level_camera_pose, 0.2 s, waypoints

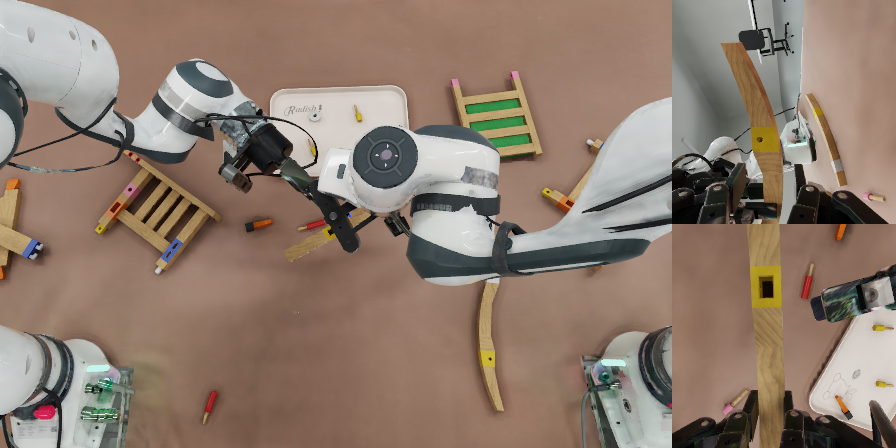R 58 846 353, 5 97 25, -50 -20 84, 21. L -38 860 358, 71 14 -69, 4 97 24, 40. Camera 1034, -2 94 35, 100 2 0
R514711338505597525450480584021 L490715340571514431504597524040

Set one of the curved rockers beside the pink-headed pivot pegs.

R514711338505597525450480584000 L490715339571515431504597524040
